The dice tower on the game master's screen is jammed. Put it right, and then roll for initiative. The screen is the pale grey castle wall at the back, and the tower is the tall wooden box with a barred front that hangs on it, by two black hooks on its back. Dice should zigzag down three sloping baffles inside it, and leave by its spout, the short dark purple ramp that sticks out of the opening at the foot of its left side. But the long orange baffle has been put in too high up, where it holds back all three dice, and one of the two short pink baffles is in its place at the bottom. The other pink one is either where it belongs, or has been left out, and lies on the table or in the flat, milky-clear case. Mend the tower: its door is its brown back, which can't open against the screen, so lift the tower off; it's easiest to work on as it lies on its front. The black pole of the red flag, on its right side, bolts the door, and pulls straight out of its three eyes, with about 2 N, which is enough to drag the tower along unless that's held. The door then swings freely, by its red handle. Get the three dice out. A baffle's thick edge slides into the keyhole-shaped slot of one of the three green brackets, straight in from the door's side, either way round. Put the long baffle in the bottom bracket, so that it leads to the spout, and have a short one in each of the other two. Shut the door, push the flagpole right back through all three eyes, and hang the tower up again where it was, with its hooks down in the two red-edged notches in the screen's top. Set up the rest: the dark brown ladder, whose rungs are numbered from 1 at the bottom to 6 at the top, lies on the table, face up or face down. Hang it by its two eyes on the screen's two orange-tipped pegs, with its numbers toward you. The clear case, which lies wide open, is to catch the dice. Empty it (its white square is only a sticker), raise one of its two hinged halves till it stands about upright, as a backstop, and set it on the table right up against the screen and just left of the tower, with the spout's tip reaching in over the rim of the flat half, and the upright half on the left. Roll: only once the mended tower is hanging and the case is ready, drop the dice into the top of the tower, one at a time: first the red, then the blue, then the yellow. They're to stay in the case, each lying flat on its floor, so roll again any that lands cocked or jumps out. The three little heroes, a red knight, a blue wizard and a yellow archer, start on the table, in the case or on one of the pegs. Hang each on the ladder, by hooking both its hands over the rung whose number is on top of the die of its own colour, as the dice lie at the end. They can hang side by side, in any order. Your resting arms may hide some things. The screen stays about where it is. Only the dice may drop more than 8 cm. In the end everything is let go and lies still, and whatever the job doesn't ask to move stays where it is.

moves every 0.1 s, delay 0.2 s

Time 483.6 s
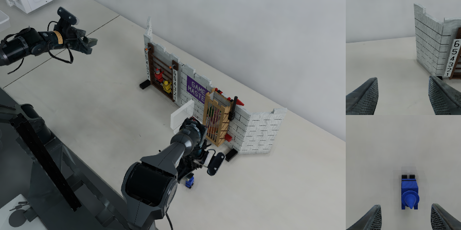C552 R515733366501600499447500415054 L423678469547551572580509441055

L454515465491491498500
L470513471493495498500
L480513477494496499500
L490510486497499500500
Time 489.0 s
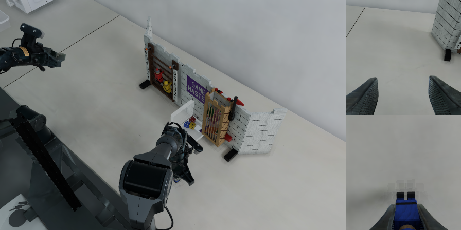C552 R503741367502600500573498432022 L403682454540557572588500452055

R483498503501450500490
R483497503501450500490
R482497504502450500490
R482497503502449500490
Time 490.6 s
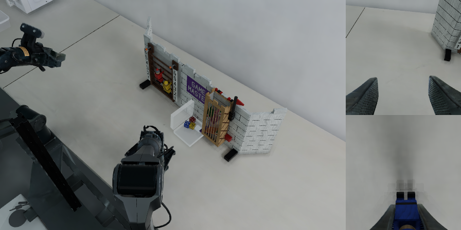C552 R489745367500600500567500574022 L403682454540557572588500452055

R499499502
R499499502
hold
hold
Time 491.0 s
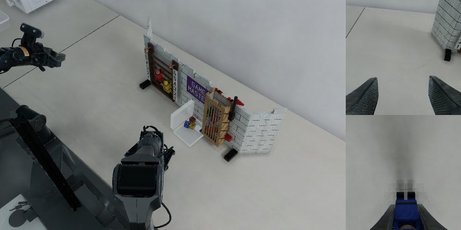C552 R489745367500600500566500575022 L403682454540557572588500452055

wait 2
R501502501501501501490 L511500512502503502500
R501506501 L522500525505505504500
R501508500501501502490 L543502537510511506500
R501510499501501502490 L558504543513515507500
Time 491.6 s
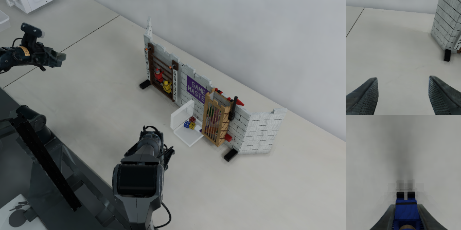C552 R489745368500600502565499576022 L406682456541557571586502449055

R501508498 L572508534514520506500
R501505499 L580511524514523505500
R500503499 L583516507513527503500
R500502498 L584520494511529502500
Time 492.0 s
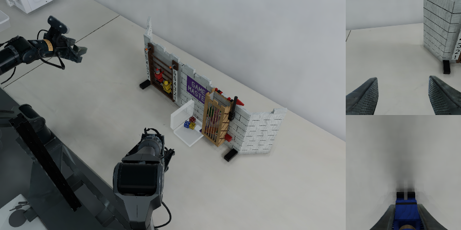C552 R489747368499600503564498577022 L426685468550551570574516435055

R500502498499502501535 L581524481509529501500
R501502498499502501535 L578526472507529501500
R501487498499502501528 L572528463506529500500
R501471498499501501508 L569530456505529500500
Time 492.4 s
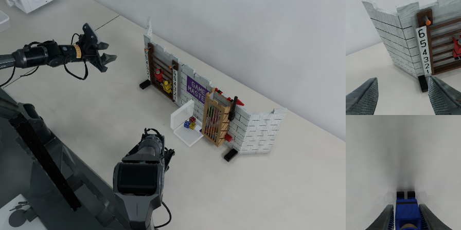C552 R489747368499600503565499576048 L452694465569548555550525417055

R506453499502505500500 L562533448504529499500
R511441500505509500500 L557534443504529499500
R527441498512523500500 L548535437501529498500
R541444496517534499500 L543535432498529498500
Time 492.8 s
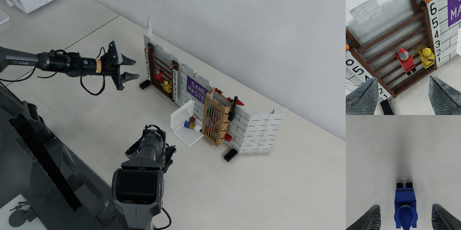C552 R490736368498600505568498574055 L473705450583546532520529407055

R550447491521542499500 L534536426496529498500
R551449486522545499500 L527537422495529499500
R549451478523545499500 L517537420493529500500
R546453471523545498500 L511536419492529500500
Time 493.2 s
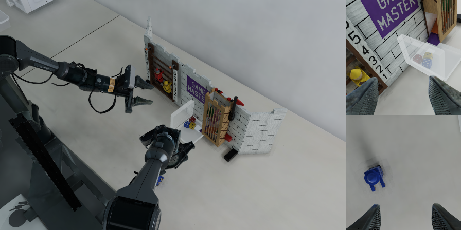C552 R505719366506596526591484538055 L485717428589545504491527404055

R542454465523544498500 L501536418490529501500
R540454462525544497500 L495535417489528502500
R536455457526544496500 L487532422488526503500
R532456454526543495500 L482529426488525504500
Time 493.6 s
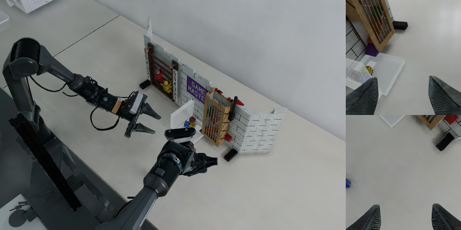C552 R519704356525587543597481484055 L488729403585545472461518410055

R525457452526542494500 L480524438489521504500
R520459451526540493500 L480520447490518504500
R513465455523535492500 L483515461492513503500
R509470460521530492500 L485511470493510503500
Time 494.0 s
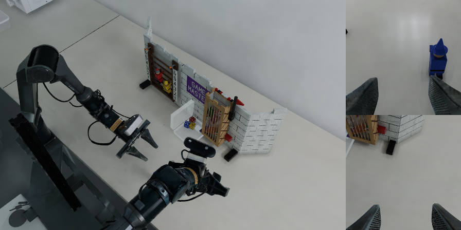C552 R528691341551572547576488436055 L482737383574543448440506420055

R505476470516523494500 L490507481496506502500
R503482477512517495500 L493505488497504502500
R501488487507510496500 L495503493498503502500
R501492492504505497500 L496503495
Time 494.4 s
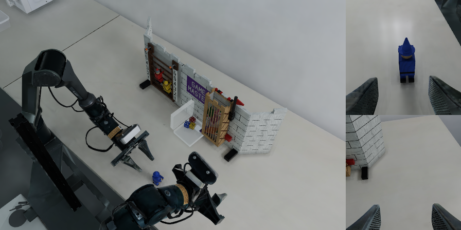C552 R530684330568559543555498416055 L480739377569542441435502424055

R502494496502502497500 L497503495
R501495498 L498502496
R500495499 L499501497
R500495500 L499500498
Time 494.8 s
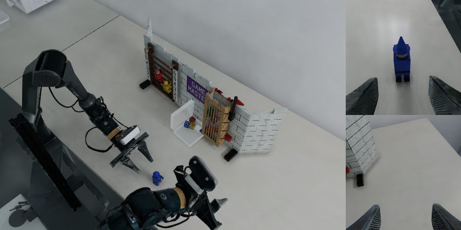C552 R530683328571558541550500414055 L479740376568542440433500425055

R500496500
R500497500
hold
hold
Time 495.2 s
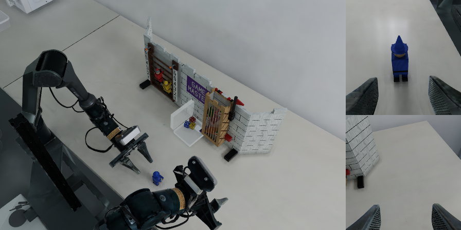C552 R530682328572556542551500414055 L479740375567542439433500426055

hold
L510505492500499499500
L520510485500498499500
L527512481
L528511482501497498500
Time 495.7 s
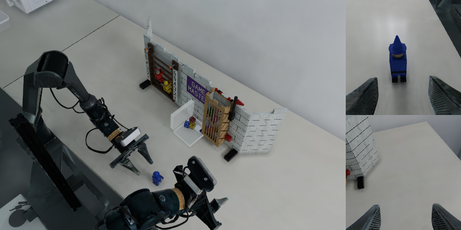C552 R530682328572556542551500414055 L480741373567542438433498426055

L523511487
L519510491
L512507497
L507504501
